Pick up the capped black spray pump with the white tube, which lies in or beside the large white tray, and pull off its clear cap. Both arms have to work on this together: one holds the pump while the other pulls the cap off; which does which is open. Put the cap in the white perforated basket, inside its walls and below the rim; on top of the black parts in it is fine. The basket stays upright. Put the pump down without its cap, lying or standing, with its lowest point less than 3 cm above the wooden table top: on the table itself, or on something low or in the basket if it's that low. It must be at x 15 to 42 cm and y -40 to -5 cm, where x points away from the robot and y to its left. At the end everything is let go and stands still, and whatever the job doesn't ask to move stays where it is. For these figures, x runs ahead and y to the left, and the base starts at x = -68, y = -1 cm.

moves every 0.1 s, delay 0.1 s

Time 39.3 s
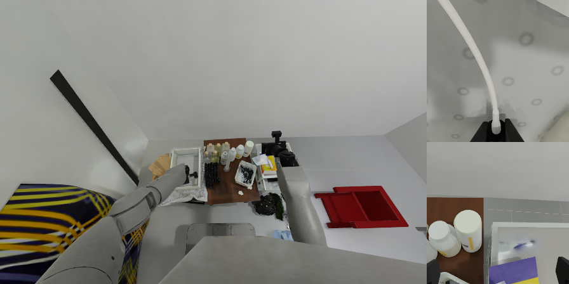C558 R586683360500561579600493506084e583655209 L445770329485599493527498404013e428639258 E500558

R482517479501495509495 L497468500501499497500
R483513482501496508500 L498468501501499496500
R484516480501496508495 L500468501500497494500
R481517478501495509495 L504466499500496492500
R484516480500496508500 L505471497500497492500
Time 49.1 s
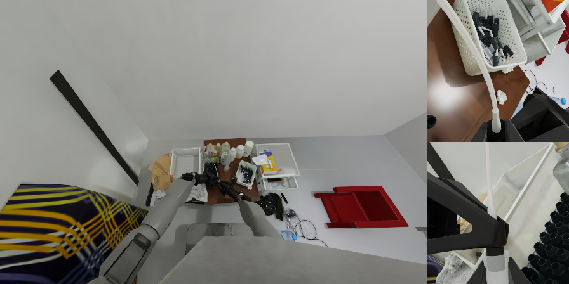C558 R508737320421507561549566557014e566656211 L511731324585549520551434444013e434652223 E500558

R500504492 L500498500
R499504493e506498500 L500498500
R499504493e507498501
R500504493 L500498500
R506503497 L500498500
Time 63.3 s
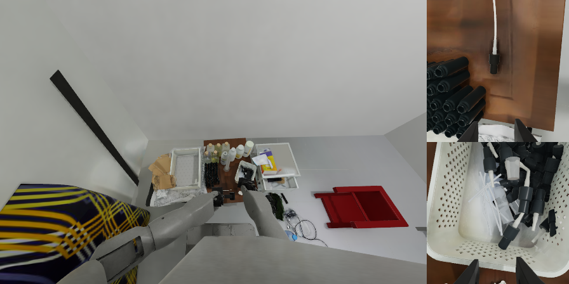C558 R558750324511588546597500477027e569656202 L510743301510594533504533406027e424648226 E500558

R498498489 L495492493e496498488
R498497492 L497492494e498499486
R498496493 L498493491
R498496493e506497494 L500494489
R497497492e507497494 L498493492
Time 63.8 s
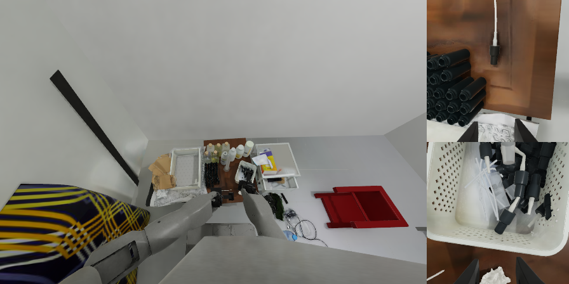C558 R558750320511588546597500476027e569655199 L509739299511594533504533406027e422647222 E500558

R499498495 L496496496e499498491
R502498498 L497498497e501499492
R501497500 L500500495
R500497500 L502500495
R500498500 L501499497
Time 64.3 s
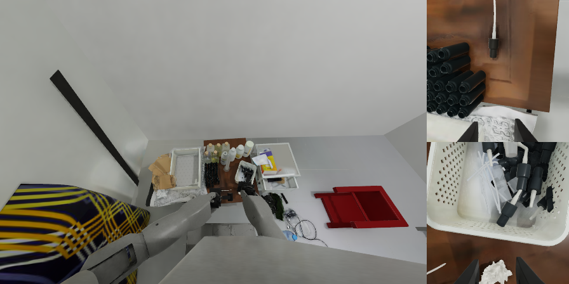C558 R557750318511588546597500477027e570655197 L507739299509594533504533406027e421647221 E500558

L502499497
L501499497
R500498500 L501498498
L500498499
L500498500
L500498500
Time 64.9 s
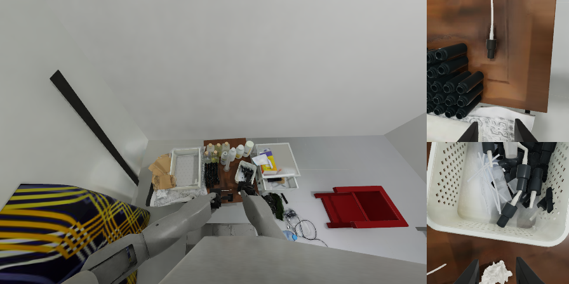C558 R557750318511588546597500477027e570655197 L507739298509594533504532405027e421647220 E500558

L500498500
R500498500 L500498500
R500498500 L500498500
L500498500
R500498500 L500498500
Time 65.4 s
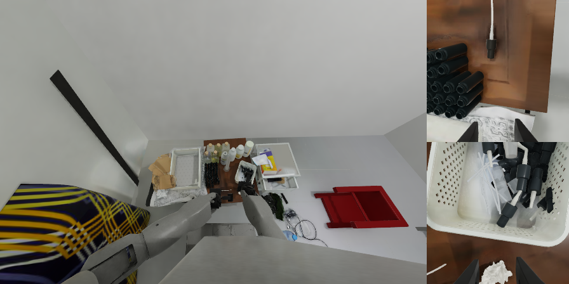C558 R557750318511588546597500477027e570655197 L507739298509594533504532405027e421647220 E500558

R500498500 L500498500
R500498500 L500498500
R500498500 L500498500
R500498500 L500498500
R500498500 L500498500
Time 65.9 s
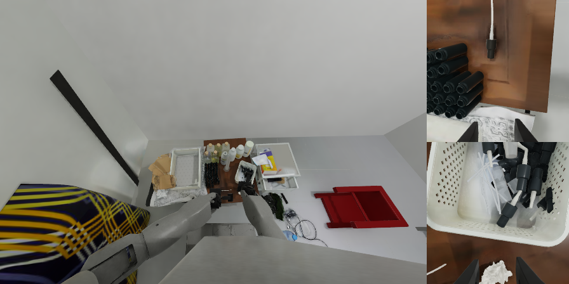C558 R557750318511588546597500477027e570655197 L507739298509594533504532405027e421647220 E500558

R500498500 L500498500
R500498500 L500498500
R500498500 L500498500
R500498500 L500498500
R500498500 L500498500
R500498500 L500498500
R500498500 L500498500
R500498500 L500498500
R500498500 L500498500
R500498500 L500498500
R500498500 L500498500
R500498500 L500498500
R500498500 L500498500
R500498500 L500498500
done
